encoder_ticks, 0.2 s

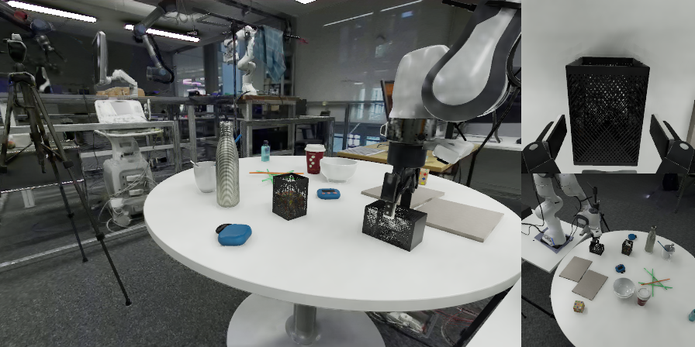R joints 4 1 8 -162 2 163 3, 361 76 63, 1 0 -100, 15 -99 0, 87. Camera 71 625 300, 82 -51 -26, -53 -85 1
2097,2057,2139,205,2072,3906,2077,87

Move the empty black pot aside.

2097,2095,2136,221,2055,3924,2102,87
